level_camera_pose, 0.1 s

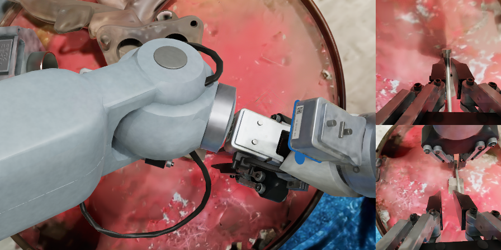R -52 604 141, -67 72 17, 25 0 97, 17. L -131 672 190, -17 97 16, 29 -10 95, 10. Camera 701, -14 94 29, 99 15 0
R487651285433572517525500597017 L467668298483597516529490595010

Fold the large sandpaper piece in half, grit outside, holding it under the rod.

R487651285433572517525500597016 L467668298483597516529490595015
